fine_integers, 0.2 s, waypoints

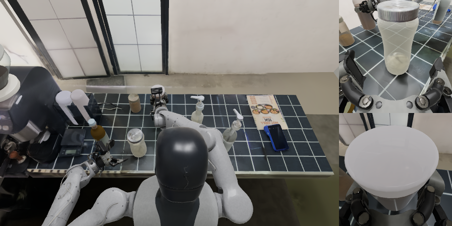R 687 99 135, 96 16 -24, 17 -99 -1, 95. L 293 279 153, 64 -76 -8, -77 -64 0, 121. Camera -135 33 1117, 57 -1 -82, 0 -100 1
68685,9870,13512,-23860,-1975,-18621,9455,29262,27942,15255,17751,-8293,16461,12060

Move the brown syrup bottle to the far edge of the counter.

68672,9881,13630,-23810,-1992,-18689,8368,29275,27926,15240,17758,-8305,16455,12060
